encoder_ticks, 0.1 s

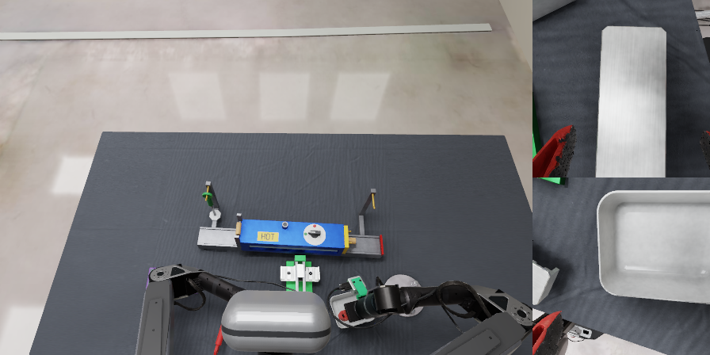R joints 22 115 -22 -24 -83 79, 209 -244 128, 4 15 -99, 25 -96 -14, 90. L joints -7 164 -43 38 78 -12, 176 -58 84, -13 -49 -86, -96 28 -1, 70. Camera 62 -3 1261, 48 2 -88, -1 -100 -2
2299,3351,1800,1780,1107,2942,90,1967,3918,1559,2480,2933,1917,70

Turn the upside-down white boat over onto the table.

2299,3351,1800,1780,1107,2942,90,1988,3922,1533,2491,2925,1940,70
